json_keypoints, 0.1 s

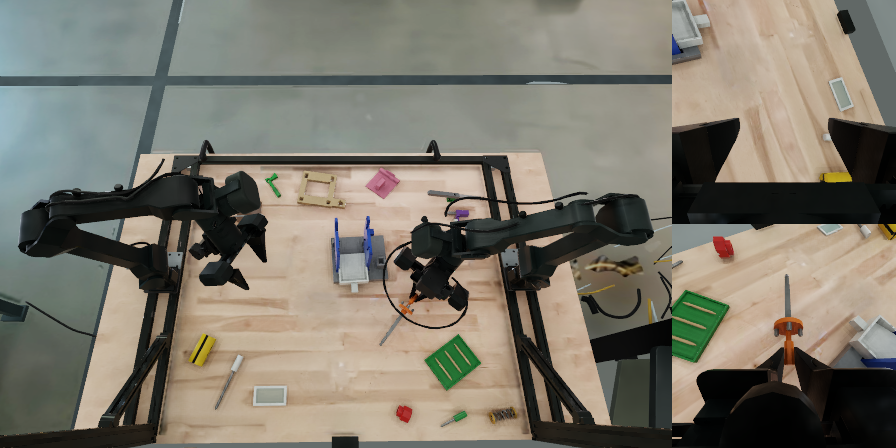R -55 -174 69, -42 42 -80, 60 79 10, 11. L -35 195 201, -46 -43 -78, -88 35 33, 76. Camera -302 28 1027, 42 -1 -91, 0 -100 1
{"right": {"points": [-5.2, -224.4, 165.1, -64.7, -185.8, 67.0, -46.1, -161.4, 70.2]}, "left": {"points": [20.2, 246.6, 294.4, -77.2, 211.7, 217.1, 6.6, 178.4, 185.5]}}

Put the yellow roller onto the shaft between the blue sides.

{"right": {"points": [-8.5, -218.4, 170.9, -64.0, -173.0, 74.1, -51.9, -157.2, 76.7]}, "left": {"points": [15.7, 252.2, 291.0, -78.5, 216.0, 212.6, -1.4, 185.3, 183.5]}}
